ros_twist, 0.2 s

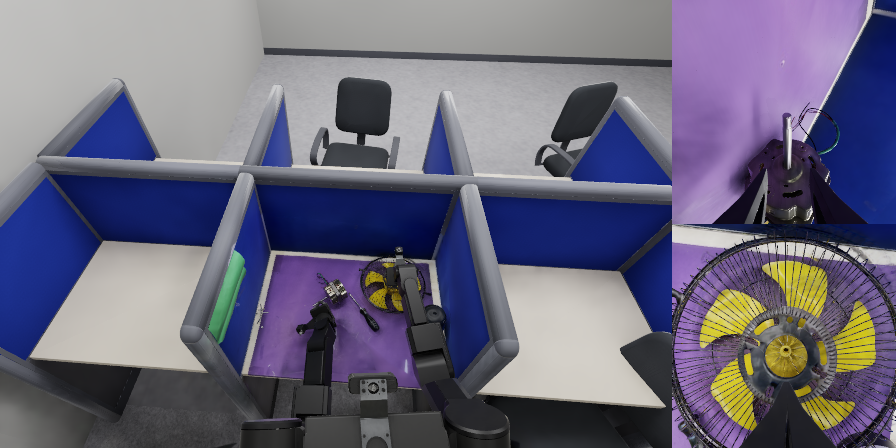R 611 -187 121, 42 1 -91, 1 -100 0, 0. L 537 108 56, 85 7 -52, 46 38 81, 30. Camera -106 77 1304, 65 -3 -76, -4 -100 0

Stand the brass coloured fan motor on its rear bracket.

right_twist: {linear: {x: 0.000, y: 0.000, z: 0.000}, angular: {x: 0.00, y: 0.00, z: 0.00}}
right_gripper: {position: 0.000}
left_twist: {linear: {x: 0.036, y: 0.009, z: -0.018}, angular: {x: -0.01, y: -0.01, z: 0.01}}
left_gripper: {position: 0.030}
